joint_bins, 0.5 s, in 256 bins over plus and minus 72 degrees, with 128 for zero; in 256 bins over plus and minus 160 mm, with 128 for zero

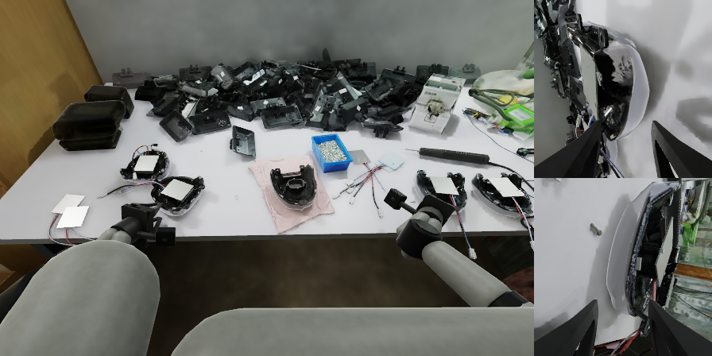R joints 8 42 -18 -110 -36 63 1, 504 -396 44, 65 -61 -45, 32 -32 89, 40. L joints 21 63 3 -105 -44 -14 -1, 498 350 42, 85 -26 -45, -43 14 -89, 41. Torso joints 655. Base. Camera 63 59 612, 70 0 -71, 0 -100 0

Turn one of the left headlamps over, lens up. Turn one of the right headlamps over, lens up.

129 127 130 127 123 128 125 116 128 128 128 128 129 128 128 115 128 128 128 128
